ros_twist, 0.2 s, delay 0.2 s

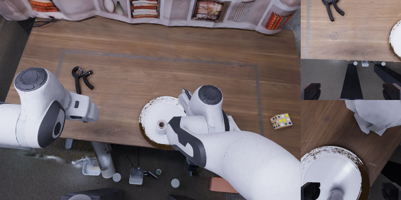R 398 -174 155, 0 0 -100, -85 -53 0, 78. L 322 254 307, -4 1 -100, 1 -100 -1, 78. Camera 147 -28 1020, 35 3 -94, 10 -100 0

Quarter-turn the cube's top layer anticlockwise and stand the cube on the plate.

right_twist: {linear: {x: 0.010, y: -0.069, z: -0.002}, angular: {x: 0.00, y: 0.01, z: -0.04}}
right_gripper: {position: 0.078}
left_twist: {linear: {x: 0.000, y: 0.000, z: 0.000}, angular: {x: 0.00, y: 0.00, z: 0.00}}
left_gripper: {position: 0.078}
